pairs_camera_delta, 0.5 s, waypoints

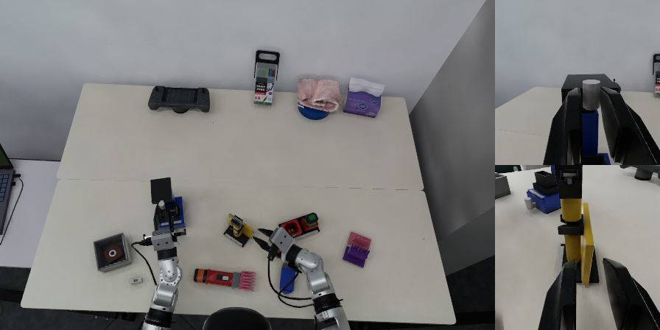R 33 198 1059, -80 -36 48, 56 -73 39, 21. L -222 112 978, -15 -96 22, 99 -13 10, 14. Camera 1099, 1 -47 -88

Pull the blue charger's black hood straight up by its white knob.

R: position x=+0 y=+0 z=+0 rotation rx=-0.5 ry=-0.4 rz=+0.1 grip=+1 | L: position x=+0 y=-4 z=-7 rotation rx=-0.2 ry=+0.7 rz=+0.2 grip=-14
